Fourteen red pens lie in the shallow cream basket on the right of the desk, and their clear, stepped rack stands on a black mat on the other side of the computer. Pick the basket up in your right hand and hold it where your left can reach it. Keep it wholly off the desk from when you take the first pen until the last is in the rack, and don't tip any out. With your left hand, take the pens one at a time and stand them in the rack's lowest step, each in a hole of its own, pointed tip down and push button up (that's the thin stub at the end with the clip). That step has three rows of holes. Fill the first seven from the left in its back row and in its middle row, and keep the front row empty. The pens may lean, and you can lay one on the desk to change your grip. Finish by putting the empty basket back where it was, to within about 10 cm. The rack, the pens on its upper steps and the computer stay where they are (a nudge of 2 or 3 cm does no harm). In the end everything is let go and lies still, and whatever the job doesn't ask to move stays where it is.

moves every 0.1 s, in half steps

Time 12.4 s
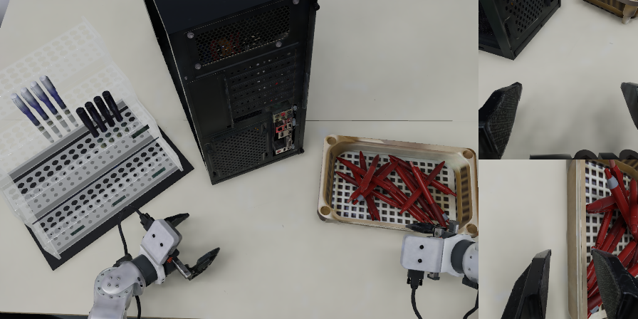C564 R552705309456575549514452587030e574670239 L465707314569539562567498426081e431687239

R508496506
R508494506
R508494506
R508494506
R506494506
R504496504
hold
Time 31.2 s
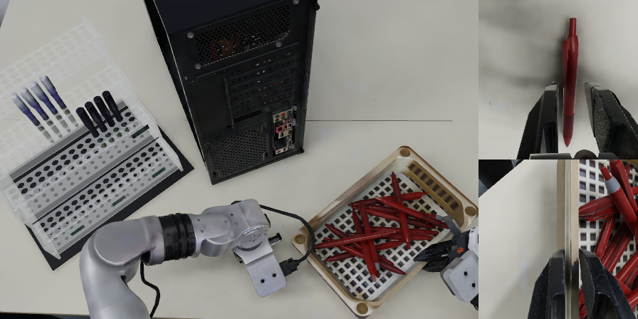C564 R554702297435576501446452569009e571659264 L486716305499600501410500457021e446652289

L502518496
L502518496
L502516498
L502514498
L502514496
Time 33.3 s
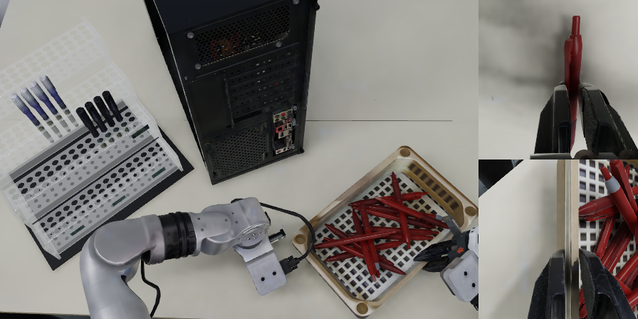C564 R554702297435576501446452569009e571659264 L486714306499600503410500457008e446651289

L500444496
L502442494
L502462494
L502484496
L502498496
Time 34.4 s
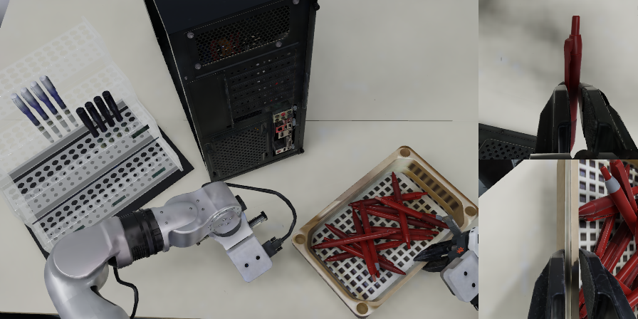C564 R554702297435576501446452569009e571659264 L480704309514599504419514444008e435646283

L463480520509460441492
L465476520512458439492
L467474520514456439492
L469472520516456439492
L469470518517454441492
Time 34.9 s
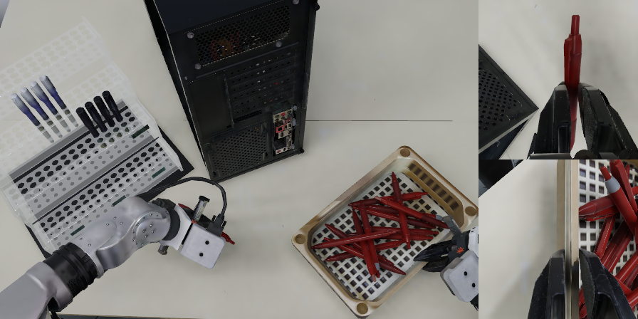C564 R554702297435576501446452569009e571659264 L469700314550583526458549423008e421646266

L463468516517452443492
L461466516517450443492
L459466516517448443492
L453468513515444445492
L447468513515442445492
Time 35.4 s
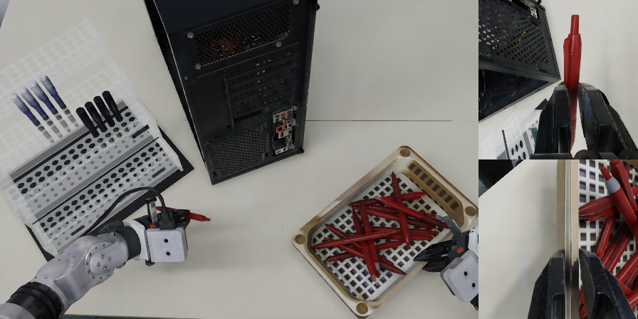C564 R554702297435576501446452569009e571659264 L459693317561554558513565426008e417643255

L442468509513442447492
L446470507513442447492
L440470506513440447492
L440472502513440447492
L436472500513440447492
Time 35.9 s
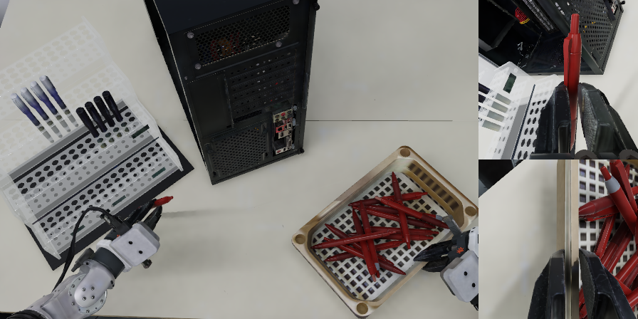C564 R554702297435576501446452569009e571659264 L448685320544523587566557451008e416642251

L434474496513438449492
L432474494513438449492
L431476490511440449492
L429476490513442449492
L425476488513442447492
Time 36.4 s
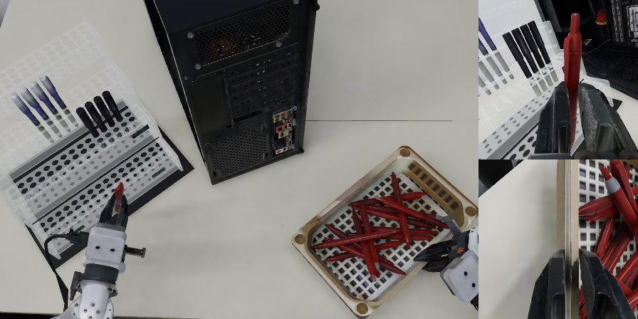C564 R554702297435576501446452569009e571659264 L434677320506501600596529494008e416644251

L423480490513444447492
L417484493513444449492
L417500515510458461492
L418512537506470474492
L438512530501482488492
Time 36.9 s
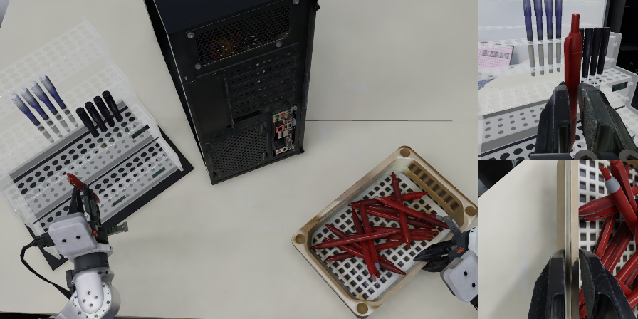C564 R554702297435576501446452569009e571659264 L419675324474495596597497526008e416648254

L465510510498490496492e498512494
L486506497e497504488
L492502496
L498492502
L496504496
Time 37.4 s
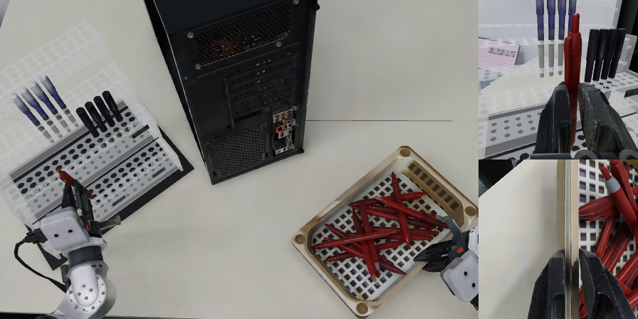C564 R554702297435576501446452569009e571659264 L416675325472495596596496528008e416649253

L496506494
L496506494
L498504496
hold
hold
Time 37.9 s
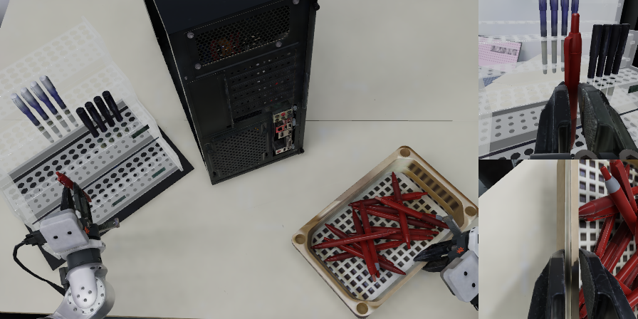C564 R554702297435576501446452569009e571659264 L416676324471496596596497529008e416649253

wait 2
L498500506
L497502512
L495504516498498500492
L493504516
L495504514
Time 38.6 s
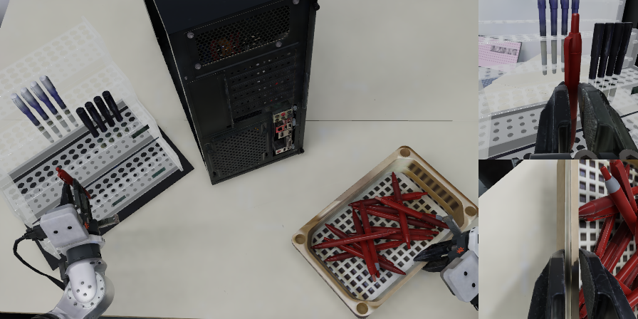C564 R554702297435576501446452569009e571659264 L415676326471497596596498529008e416650254

L495502514
L495500516
L493498516
L493498516
L493502516
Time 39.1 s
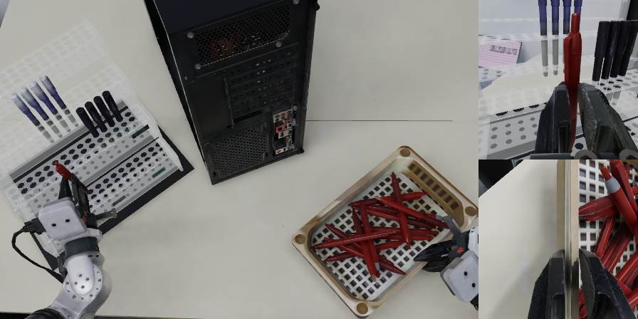C564 R554702297435576501446452569009e571659264 L414677329471497596596498529008e416651255

L495506516
L495508514
L497508510
L498510506
L500510504
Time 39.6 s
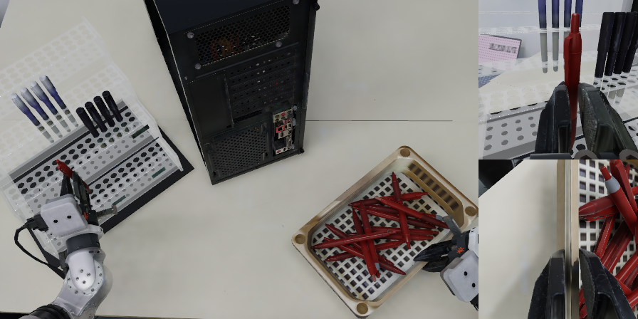C564 R554702297435576501446452569009e571659264 L413679331471497596596497529008e416654256

L500512504
L500514502
L500514502
L500514502
L502514502
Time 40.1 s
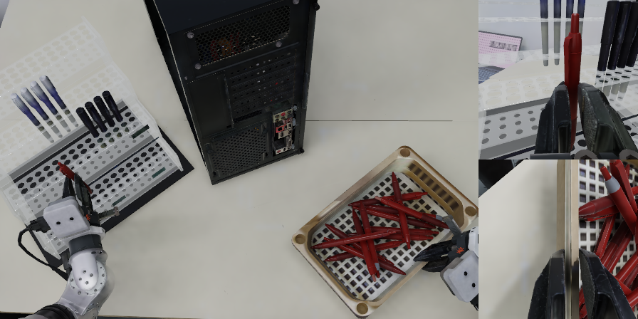C564 R554702297435576501446452569009e571659264 L413683331470497595595497530008e417656257

L502514502
L502514504498502502493
L504514504496502502493
L504514504
L504518506494500500493
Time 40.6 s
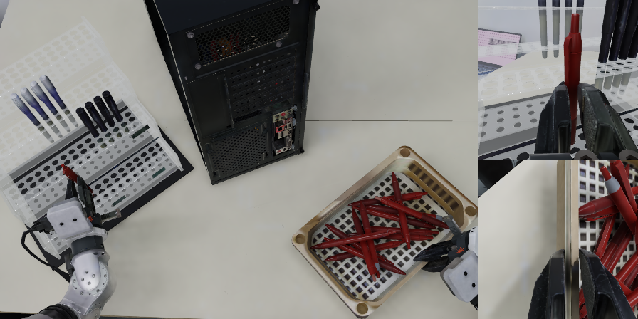C564 R554702297435576501446452569009e571659264 L413685332470498595595498530008e417658258

L504518506492500500493
L502516506492500502493
L504516506492502502493
L502518508492502500493
L502516508492500500492
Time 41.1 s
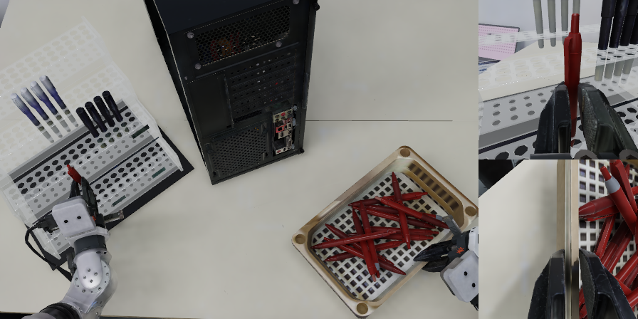C564 R554702297435576501446452569009e571659264 L413689333471503596596501529008e418659258

L502516506492500500493
L502516506492500500492
L502516504494500500492
L502516504
L504516504
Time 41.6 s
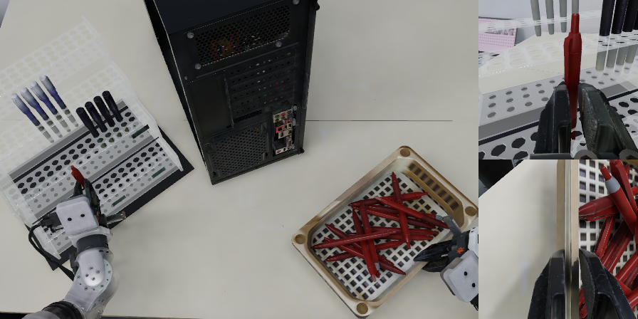C564 R554702297435576501446452569009e571659264 L413692333471507595596503529008e418659259

L502514502
L500508500
hold
hold
hold
R492500498 L502502502498500500514
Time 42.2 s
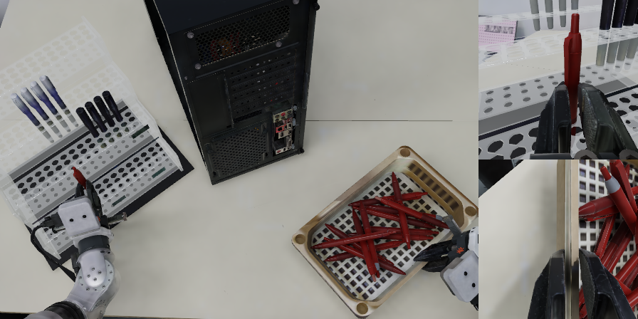C564 R554702297435576502446452569009e571658263 L413693333471507595596503529009e418660259

R484500497 L502500502498500500510
R469502492500494498493 L527498480494508500507
R457508486498492498493 L552496459490514503500
R447506487500490500493 L597502472476534507500
R441504489500490500493 L632514494465550510500
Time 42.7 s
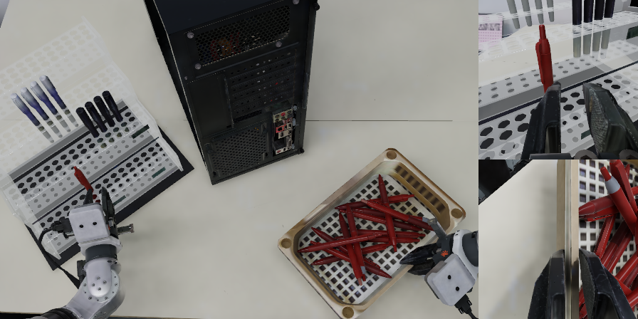C564 R547702296436576501444452568009e574652260 L423692330481515597598508518018e417655258

R441502491502490500493 L643518510457558515500
R446500493502492500493 L647524509455562517500
R456498495502494502493 L642524504453562519500
R464498496502494502493 L636520498451560519500
R476496499 L634514488451560521500
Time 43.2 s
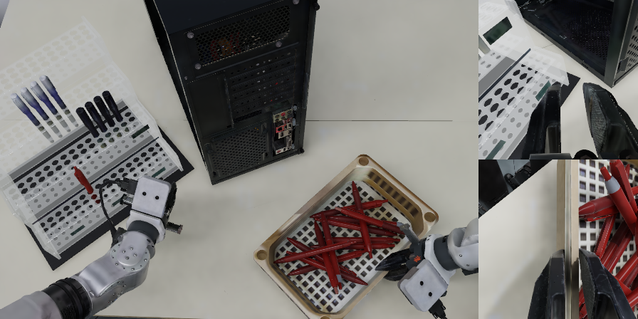C564 R538703294436577497441453566009e575650258 L454694333521545587593518468018e419649263

R486496503 L633510480453560521500
R494496504 L626506469453560523500
R494496504 L620500463455558525500e544494570
R494496504 L614494455456556529500e558490575
R494496502 L611486451458554531500
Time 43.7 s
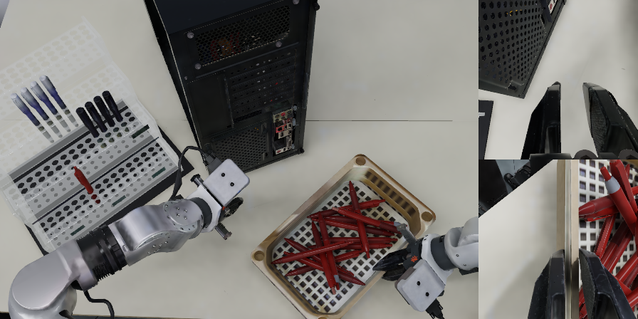C564 R538702294436577497441453565009e575650258 L481695326544572554567514427018e427647276

R496496502 L609478442460552534500
R496498500 L606480434460550538500
L602484422462544542500
L599488418465538544500
L582490427472528540500
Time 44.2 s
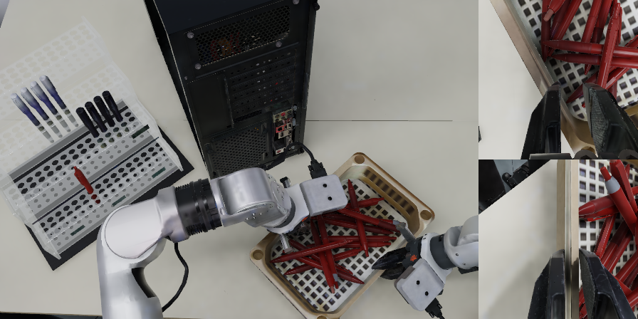C564 R537702294435576498441452564009e575650258 L511690308531594510524503403018e458636290

L569490440480520531500
L532492470491506519500
L508494498498498508500
L496494506
L500494502
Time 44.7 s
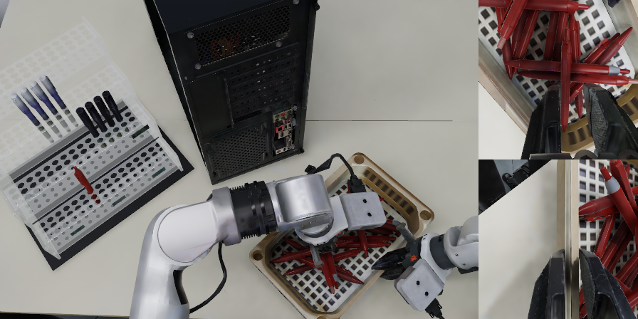C564 R537702294435576498441452564009e575650258 L517689302521598502519498402018e472633288

L500496502
L500496502
L502496502
hold
hold
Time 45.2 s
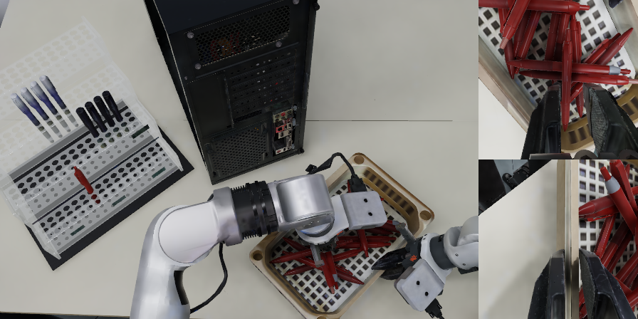C564 R537702294435576498441452564009e575650258 L517689303521598502519498402018e472633288

hold
hold
L488510499502500502500
L476520497504500502500
L470530494
L477532489502502500500
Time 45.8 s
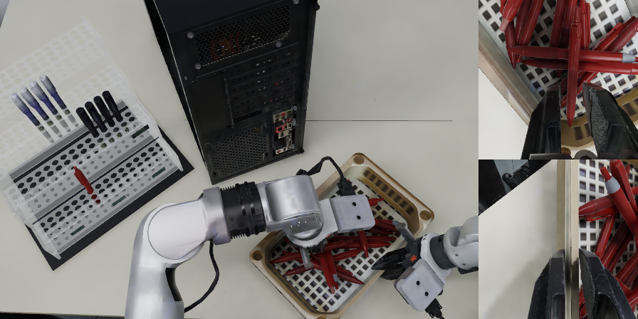C564 R537702294435576498441452564009e575650258 L512692303519598505520501402018e468635289

L489532491
L496532492
L502534496
L504538498
L506530500
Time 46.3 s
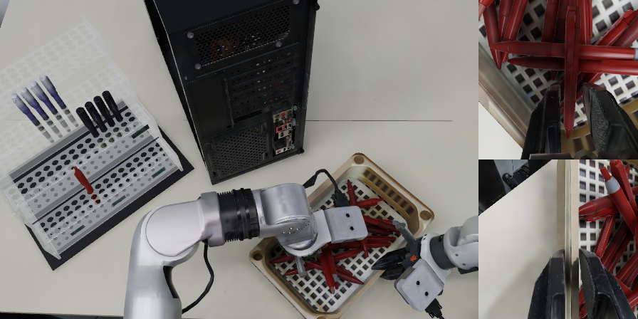C564 R537702294435576498441452564009e575650258 L512700302519598505519501402018e467639291

L506520502
L504510502
L502508500
L502506500500500500482
L502506500500500500482
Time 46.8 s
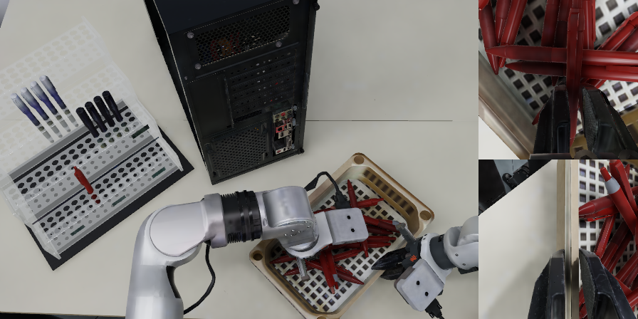C564 R537702294435576498441452564009e575650258 L512701302519598505519502402009e467641291

L502504500500500500492
L500504500500500500492
L500504498500500500492
L500494498
L500486496
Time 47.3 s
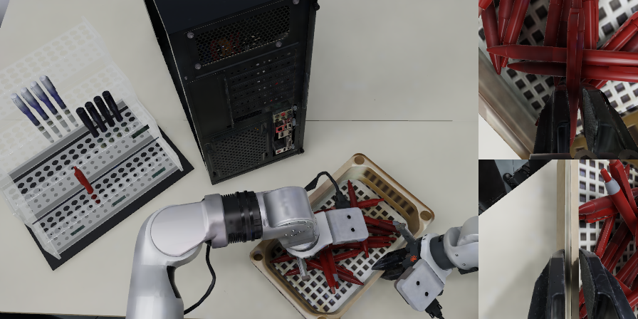C564 R537702294435576498441452564009e575650258 L512701303519598506519502402009e467641291

L498468496
L498452496
L500440494
L498438492
L498458494
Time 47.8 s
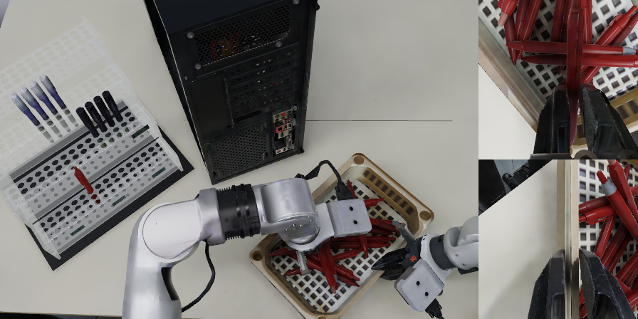C564 R537702294435576498441452564009e575650258 L512692303519598508519504402009e467635290

L500480494
L502494496
L502494498
L502494498
L502494498
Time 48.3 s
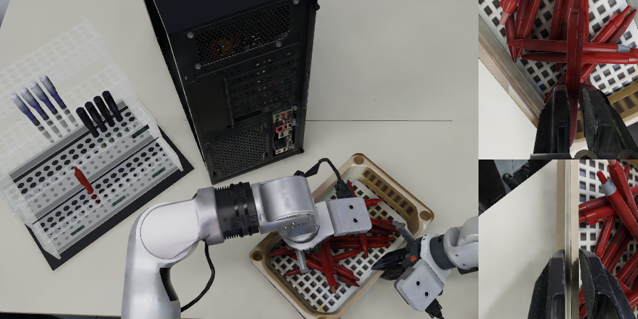C564 R537702294435576498441452564009e575650258 L511690302519598506519503402009e467634289

L502494498
hold
hold
hold
hold
L483480519507496490492
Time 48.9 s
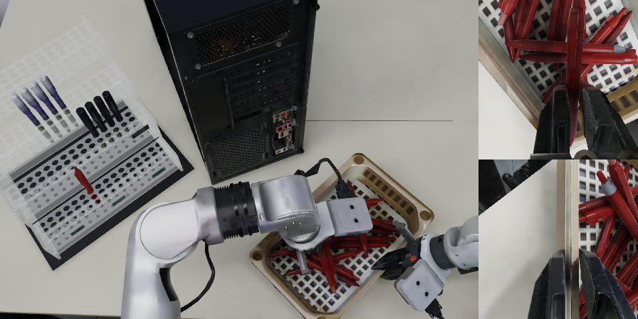C564 R537702294435576498441452564009e575650258 L511689302520598506520502402009e464634289

L466460538517494477492
L451448553528488462492
L443446559535486456492
L441452558537480450492
L443458553539476450492
